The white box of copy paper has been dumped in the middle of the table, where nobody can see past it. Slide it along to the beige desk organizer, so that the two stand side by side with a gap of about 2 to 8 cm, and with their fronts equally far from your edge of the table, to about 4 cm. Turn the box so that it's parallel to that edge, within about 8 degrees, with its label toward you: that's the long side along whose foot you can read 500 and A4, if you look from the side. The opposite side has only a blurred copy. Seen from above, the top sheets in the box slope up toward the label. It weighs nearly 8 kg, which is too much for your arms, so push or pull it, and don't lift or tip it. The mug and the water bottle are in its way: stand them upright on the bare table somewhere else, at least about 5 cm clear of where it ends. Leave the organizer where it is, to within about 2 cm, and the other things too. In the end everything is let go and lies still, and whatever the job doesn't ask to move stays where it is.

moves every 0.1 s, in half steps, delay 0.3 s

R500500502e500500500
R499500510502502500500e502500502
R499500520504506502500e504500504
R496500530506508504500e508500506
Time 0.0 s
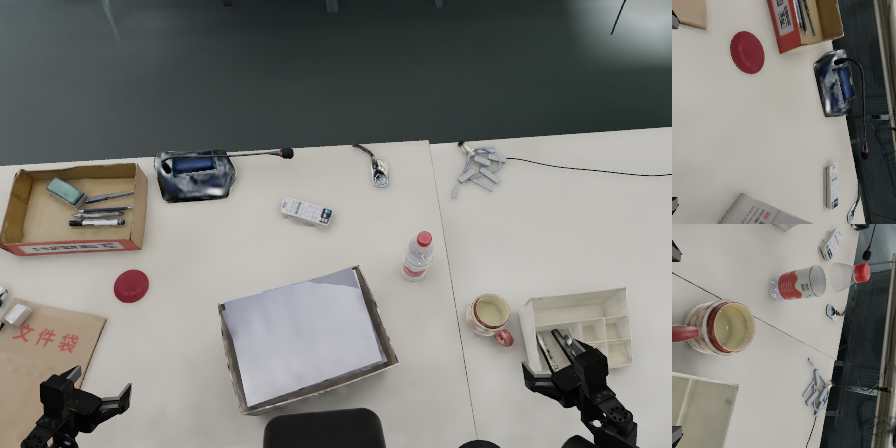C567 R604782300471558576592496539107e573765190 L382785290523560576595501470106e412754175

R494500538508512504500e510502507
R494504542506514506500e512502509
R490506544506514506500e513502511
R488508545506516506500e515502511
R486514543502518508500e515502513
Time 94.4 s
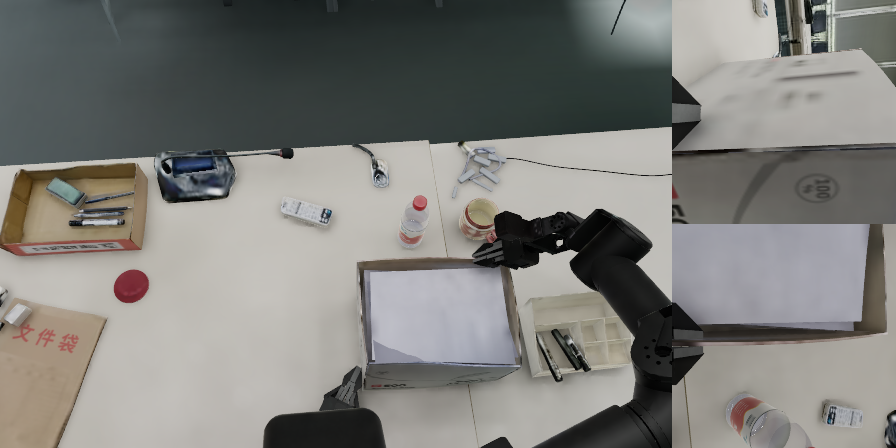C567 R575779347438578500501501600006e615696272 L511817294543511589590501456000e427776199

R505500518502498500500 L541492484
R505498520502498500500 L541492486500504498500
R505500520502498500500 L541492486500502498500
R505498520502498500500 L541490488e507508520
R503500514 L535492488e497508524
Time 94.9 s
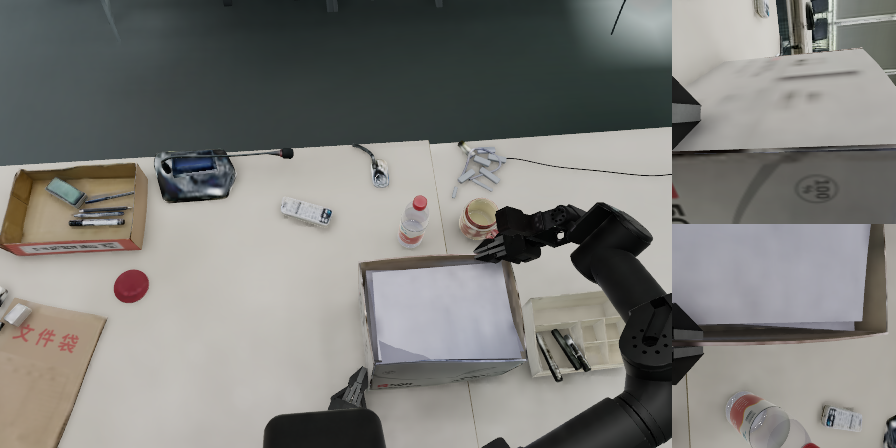C567 R576779349438579498497501600006e613697275 L514817294541511591591501459000e429777200

R501500512 L533490488502508498500
R501498512 L531490488
R502500508 L527492489
R502502506 L522492491500506496500e495504518
R500502504 L519494491e491506520
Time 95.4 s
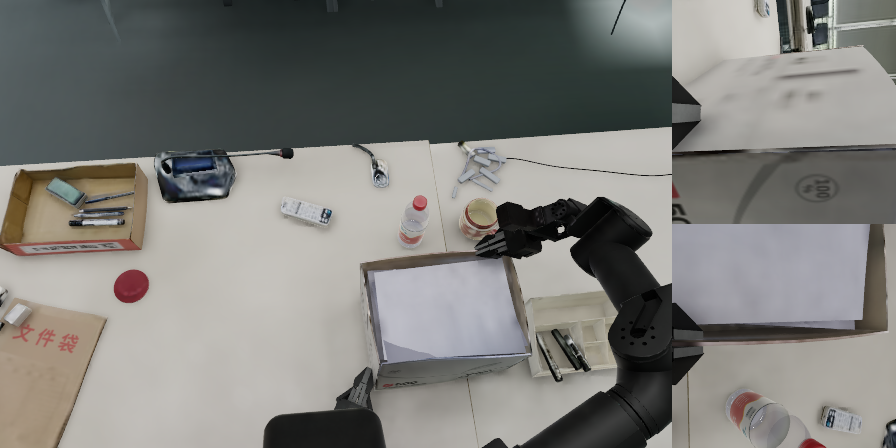C567 R577779351439579496494501600006e611698278 L516818294538511592592501461000e429778203

R500502502 L516494493502506498500
L512496493
R500504500 L510496495
R500504500 L508496494
R500504498 L504498496e487502513
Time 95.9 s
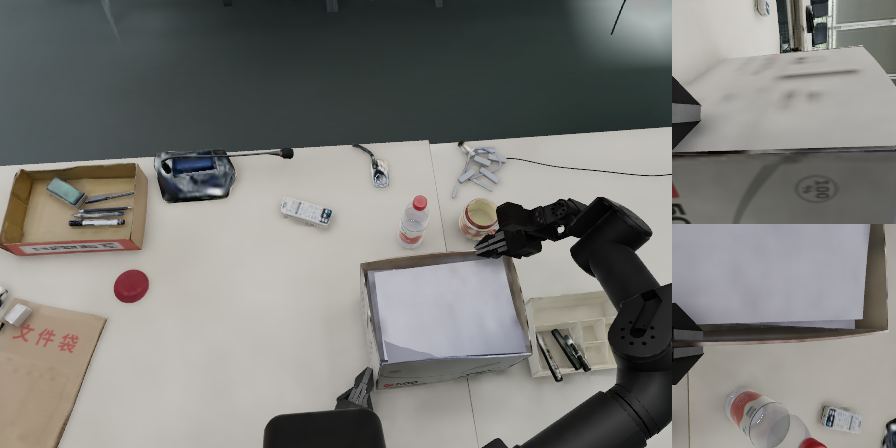C567 R577779351439579496494500600006e611699278 L517818294539511592592500461000e428779206

R502504498 L502498496e485502515
R502504496 L500498498
R502504496 L498500500
R502506494 L496500502
R502506494 L496500502
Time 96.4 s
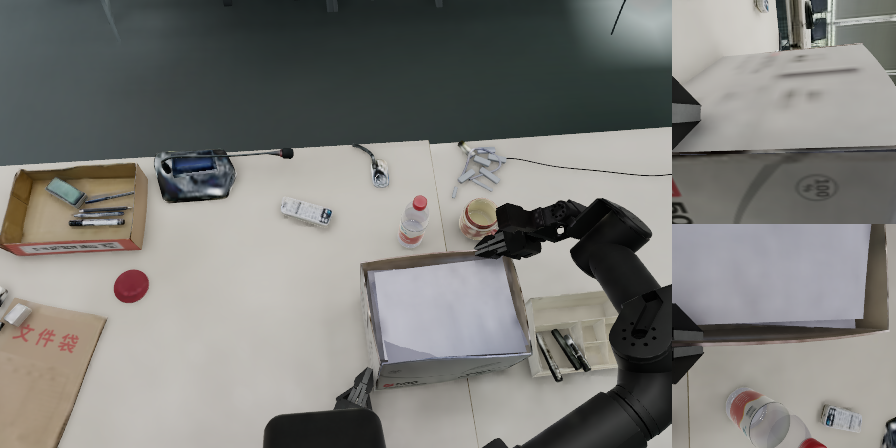C567 R577780351438579497494500600005e611699278 L517818294541510591591500459000e426779208

R502504496 L496500502
R502504496 L496500504
R502504496 L496500504
R502504496 L496500504
R502504496 L496500502
R502504496
R500504496
R500504496
R500502496
R500502496
R500504496
R500504496
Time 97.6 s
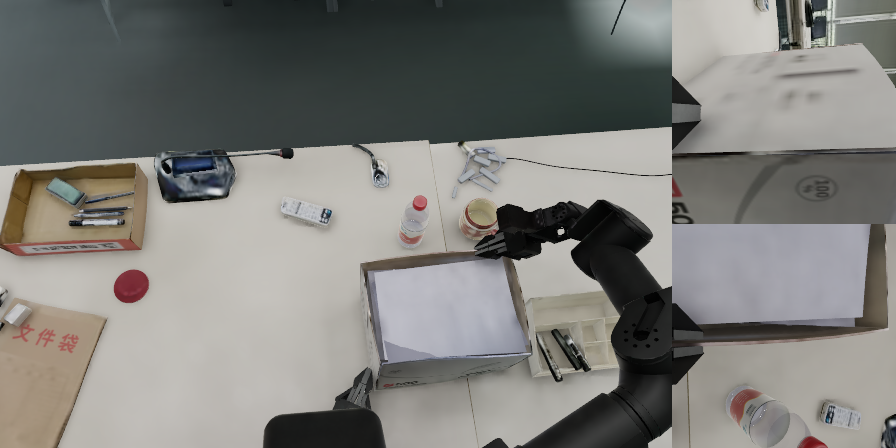C567 R577780351438579498495499600006e611698277 L516818294541510591591500458000e425779208

R500502496
R500502496
R500500500500498500521 L490500497
R500496500500500500521 L480500495
R498488504502502500521 L474498495
R498484502502500500511 L474494495
R498480506502500500506 L474490495
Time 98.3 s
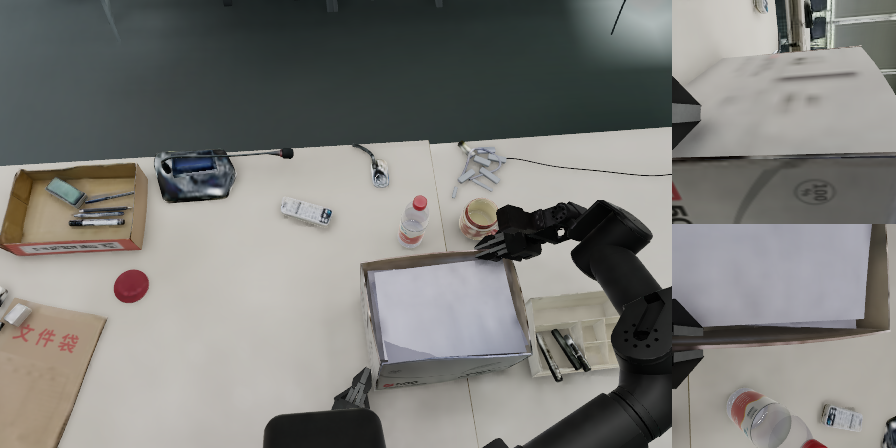C567 R577780351438579497495499600016e612698277 L515817294541510591591500459000e424779208

R496476508 L474490495
R495478510 L478492495
R498474508504500502540 L478490495500500500540
R498468508504500502540 L478488495500500500540
R496464508502500500540 L476486495500500500540
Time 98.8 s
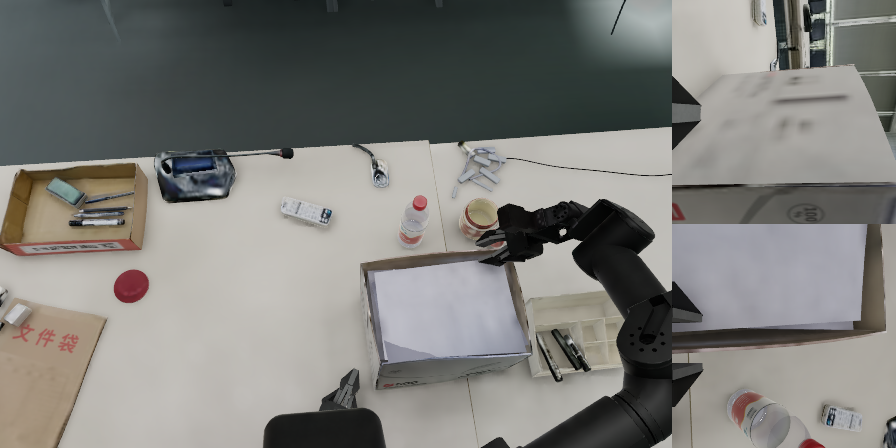C567 R577778350439579497496500600032e612697276 L508815293541510591591500459000e418777206

R495464510502500500540 L476486495498500500540
R495464510504500502534 L476486495498500502540
R498464508504500502521 L476484495500502502540
R496464508504500502508 L476484495500502500539
R496464508 L476486497500500500526
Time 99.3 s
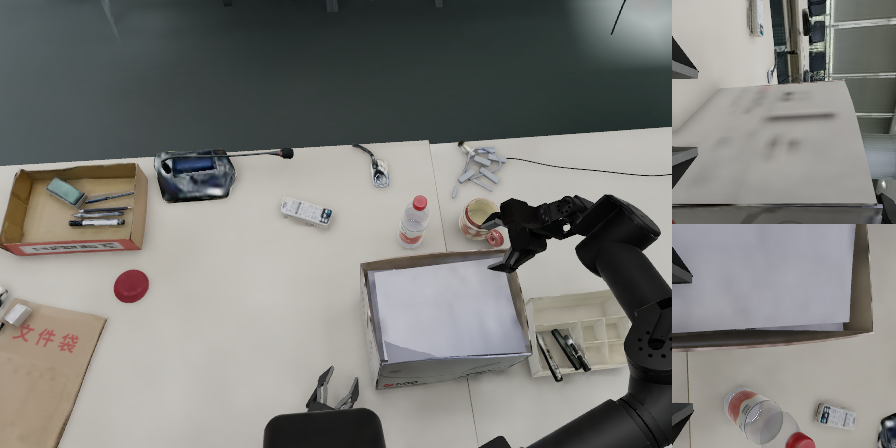C567 R577772350439579497495500600093e613695274 L502812292541510591591499459059e412774205

R496474508 L488492497500500500514
R498484508 L496498498
R496490506
R496492508
R498492508
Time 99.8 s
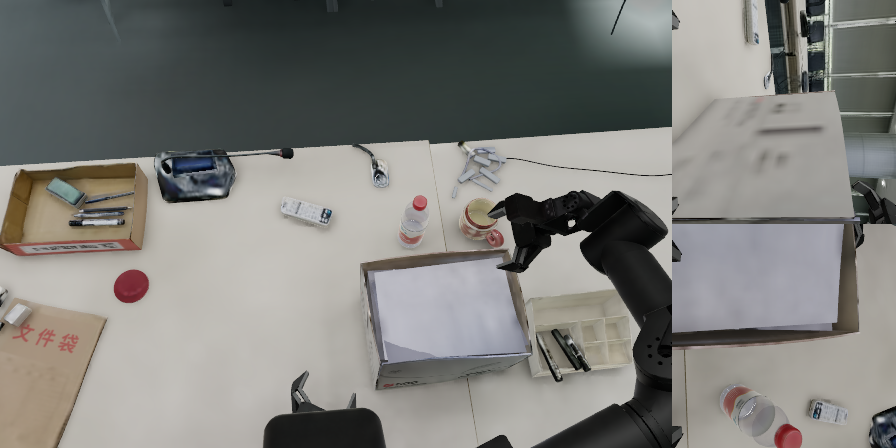C567 R577767350438579497495500600107e614693273 L497809291541510591591500459106e407771204

R498490508
R496492506
R496494504
R498496504
hold
hold
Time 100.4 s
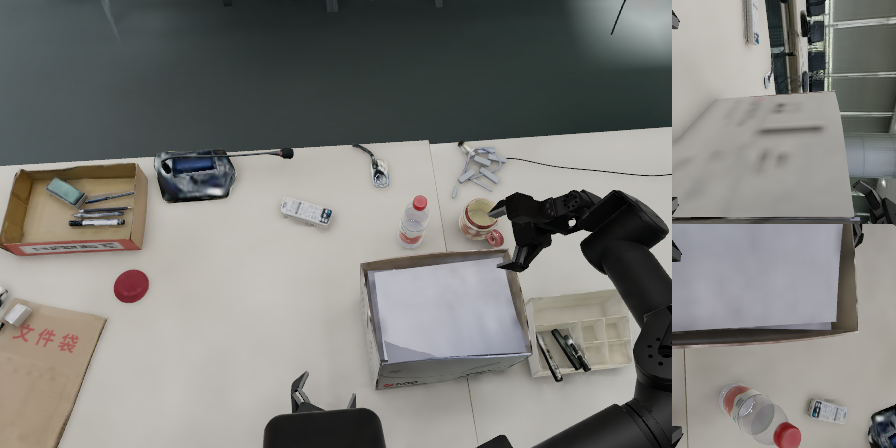C567 R577766350438579498496499600107e614693273 L497809291541510591591500459106e407771204

hold
hold
hold
hold
hold
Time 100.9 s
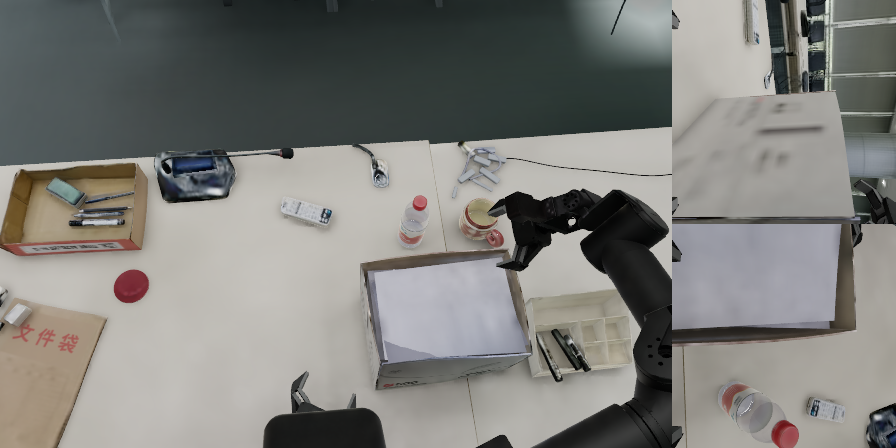C567 R577766351438578498495499600107e614693273 L497809291541510591591500459106e407771204

hold
hold
hold
hold
hold
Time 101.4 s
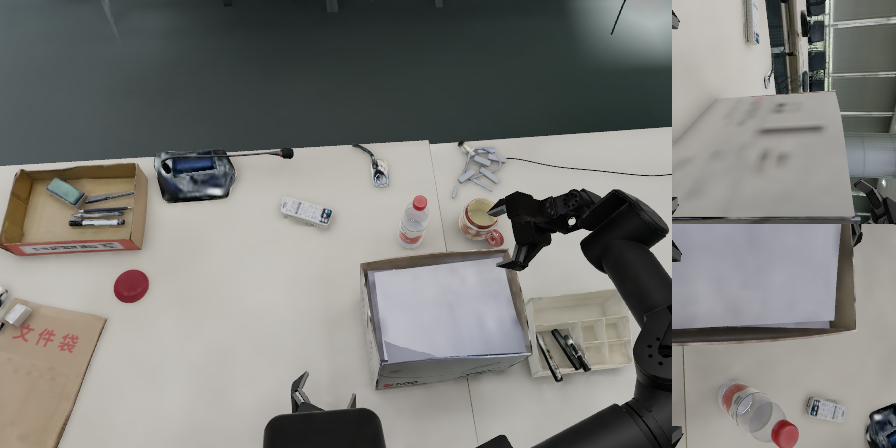C567 R577766351438579498495499600107e614693273 L497809291541510591591500459106e407771204

hold
hold
hold
hold
hold
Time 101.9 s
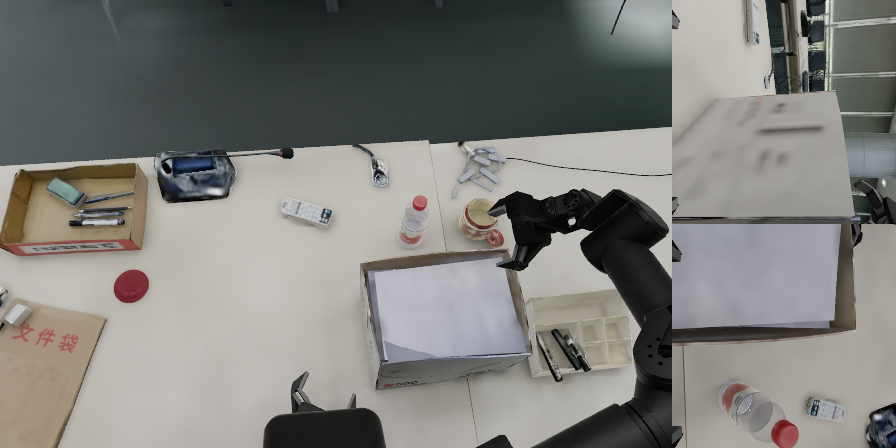C567 R577766351438579498496499600107e614693273 L497809291541510591591500459106e407771204

done
